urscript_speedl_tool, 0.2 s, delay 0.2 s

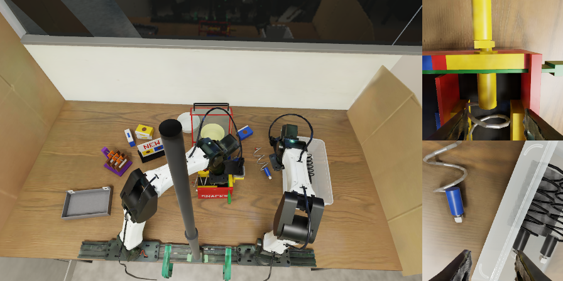R 314 865 442, 20 95 25, 94 -26 23, 35. L 59 862 376, 24 97 5, 0 5 -100, 43. Camera 1008, 2 84 54, 100 -2 0

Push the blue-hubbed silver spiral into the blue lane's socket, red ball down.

speedl(in_tool([-0.001, -0.095, 0.114, -0.04, 0.08, -0.14]), a=5) # right
rq_move(161) # right
speedl(in_tool([-0.206, -0.160, -0.069, 0.11, 0.04, -0.59]), a=5) # left
rq_move(90) # left
